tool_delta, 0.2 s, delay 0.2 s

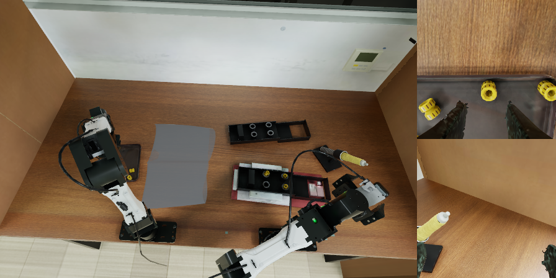R 495 679 233, 87 21 45, 46 0 -89, 93. L -385 868 448, -20 98 2, -4 -3 100, 34. Camera 925, 1 85 52, 100 -2 0

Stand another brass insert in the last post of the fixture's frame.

R500500500500500500501 L498504504500498500499
